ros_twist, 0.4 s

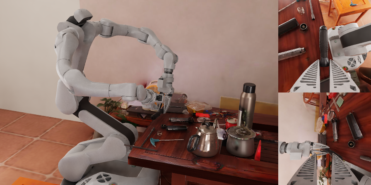R 491 -52 147, 8 86 -50, 3 -50 -86, 51. L 475 105 36, -6 -30 -95, -98 20 0, 32. Camera 967 -1666 827, -32 88 -34, 94 34 0

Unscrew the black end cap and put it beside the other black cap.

right_twist: {linear: {x: 0.000, y: 0.000, z: 0.000}, angular: {x: 0.00, y: 0.00, z: 0.00}}
right_gripper: {position: 0.050}
left_twist: {linear: {x: 0.049, y: -0.009, z: 0.028}, angular: {x: -0.62, y: 0.10, z: 0.08}}
left_gripper: {position: 0.000}
